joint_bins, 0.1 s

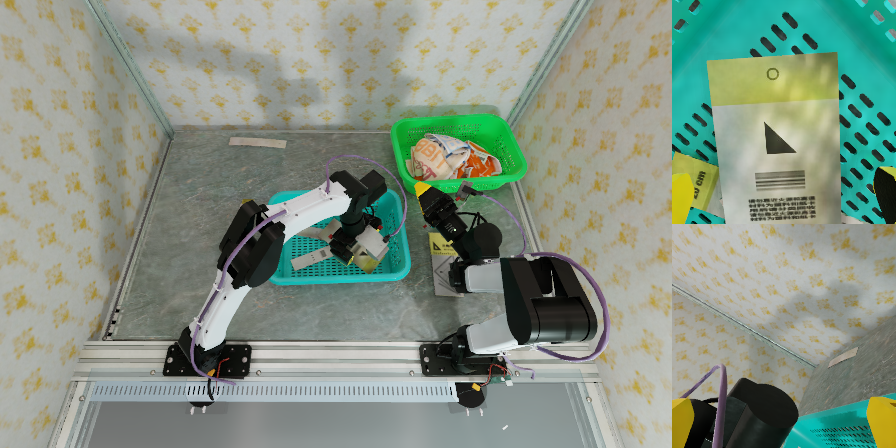R joints 1 86 16 85 -35 70, 343 -200 216, 78 59 21, 43 -27 -86, 92. L joints -44 132 112 -66 15 83, 279 -65 44, -15 -21 -97, -75 66 -3, 89. Camera -112 3 855, 50 -1 -87, 0 -100 0

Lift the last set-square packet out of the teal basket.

128 128 128 128 128 128 251 128 128 126 130 127 128 242
